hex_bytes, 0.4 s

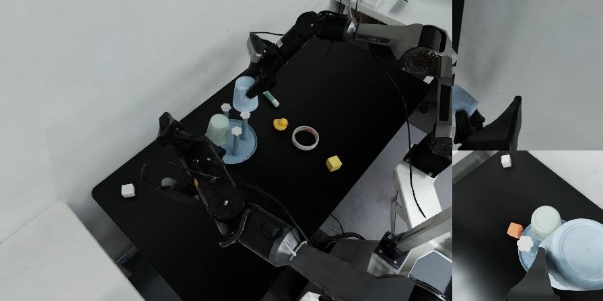R 65 638 600, -61 77 -18, -11 15 98, 62. L -84 497 345, -43 24 87, -59 -81 -6, 100. Camera 885, 0 86 52, 100 0 0

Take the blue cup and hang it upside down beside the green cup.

7E388081278D7C46C18637FF7FF801800800800000
